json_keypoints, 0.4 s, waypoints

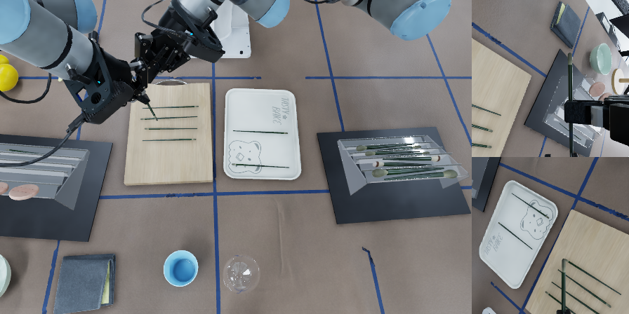R 466 -155 267, -20 39 -90, 41 -80 -44, 4. L 411 -153 269, 31 -62 -72, 33 -64 70, 22. Camera 847 -13 808, -40 8 -91, 6 100 6
{"right": {"points": [490.5, -201.2, 375.3, 461.5, -145.1, 272.6, 471.4, -164.1, 262.2]}, "left": {"points": [372.9, -78.1, 355.1, 417.5, -166.3, 283.9, 403.8, -139.6, 254.6]}}

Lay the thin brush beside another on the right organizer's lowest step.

{"right": {"points": [491.3, -201.9, 378.7, 463.4, -147.2, 275.2, 471.6, -163.2, 266.5]}, "left": {"points": [374.3, -76.9, 353.8, 419.1, -165.2, 282.8, 405.8, -138.6, 253.6]}}
